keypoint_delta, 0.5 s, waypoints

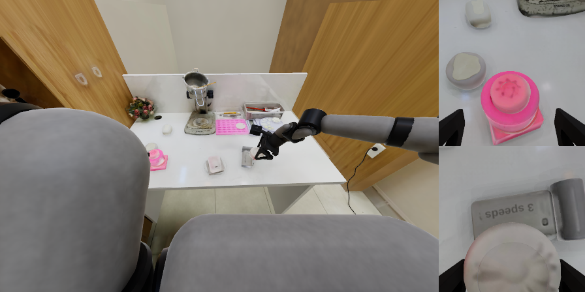R 179 452 398, -44 88 16, 34 1 94, 64. L -309 390 335, 17 50 85, 98 0 -20, 66. Base. Camera 534, 0 72 70, 100 0 0

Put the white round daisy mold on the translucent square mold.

R358491483516502527479500453 L500500500504500500495500501 B500500500
